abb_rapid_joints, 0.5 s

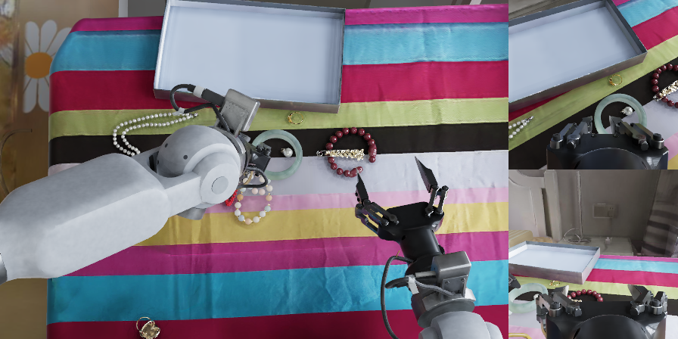R joints -78 81 31 115 7 -26 -8, 530 -197 87, 93 17 -32, 17 -99 -1, 88. L joints -20 -63 74 -87 -115 32 -36, 594 -7 35, 43 -25 -87, -50 -86 1, 25. Camera 170 13 1119, 33 -1 -94, -4 -100 0
T_ROB_R: MoveAbsJ [-77.7,80.7,31.3,114.8,6.8,-26.0,-7.7], vmax, fine, tool0;
T_ROB_R: g_MoveTo 87.8;
T_ROB_L: MoveAbsJ [-20.3,-63.5,73.7,-86.6,-115.2,32.3,-35.8], vmax, fine, tool0;
T_ROB_L: g_MoveTo 25.3;

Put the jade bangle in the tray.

T_ROB_L: MoveAbsJ [-21.9,-66.7,79.2,-82.4,-115.9,29.0,-32.4], vmax, fine, tool0;
T_ROB_L: g_MoveTo 0.0;
